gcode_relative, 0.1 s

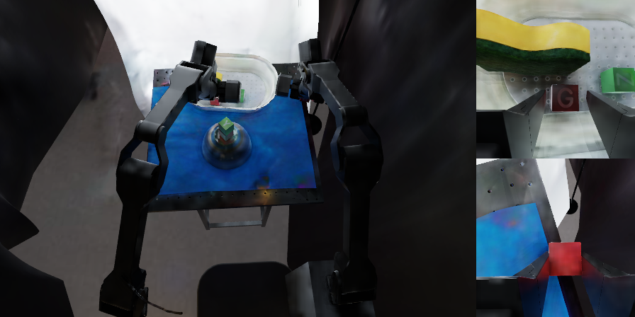R 565 -243 22, 43 -12 -89, -27 -96 0, 25. L 566 42 49, 48 -20 -86, -21 -97 11, 43. Camera -15 -3 817, 42 -2 -91, -6 -100 -1

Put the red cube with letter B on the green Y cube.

T1 G91 G1 X0.0 Y0.0 Z0.0 A0.0 B0.0 C0.0 S13.2
T2 G91 G1 X0.0 Y0.0 Z0.0 A0.0 B0.0 C0.0 S44.2
